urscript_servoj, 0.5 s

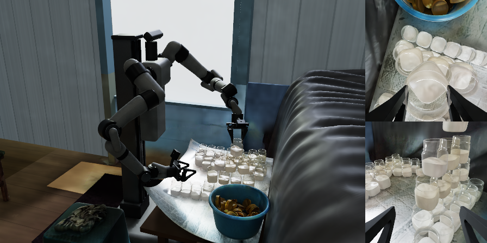R joints 42 63 -23 -108 11 -48 -1, 266 -127 181, 77 63 -8, 63 -77 0, 74. L joints -45 20 -57 -104 15 74 -37, 481 -44 321, 8 -30 -95, -96 -28 1, 44. Torso joints 480. Base. Camera 618 -1582 978, -25 91 -34, 97 26 0
servoj([0.7245, 1.0935, -0.3942, -1.8878, 0.1863, -0.8442, -0.0157]) # right
rq_move(44) # right
servoj([-0.7877, 0.3551, -0.9990, -1.8121, 0.2592, 1.2831, -0.6391]) # left
rq_move(129) # left
set_torso([0.480])
set_base([0.000, 0.000, 0.0000])

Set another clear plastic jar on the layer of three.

servoj([0.7053, 1.0994, -0.4227, -1.8775, 0.1815, -0.8513, 0.0015]) # right
rq_move(43) # right
servoj([-0.7923, 0.3246, -1.0050, -1.7691, 0.2578, 1.2589, -0.6314]) # left
rq_move(147) # left
